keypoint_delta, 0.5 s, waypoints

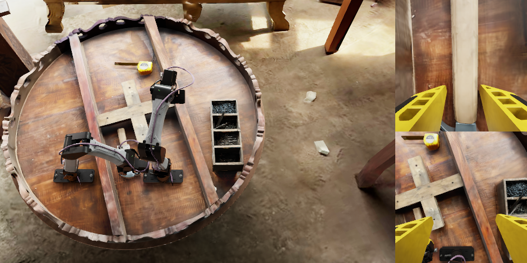R -131 1356 860, -2 88 47, 100 1 1, 94. L -360 1652 643, -21 89 40, 96 10 28, 49. Camera 1670, 0 89 45, 100 0 0

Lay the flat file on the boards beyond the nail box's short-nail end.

R512508501543500502460499498 L500491500506500500497500498
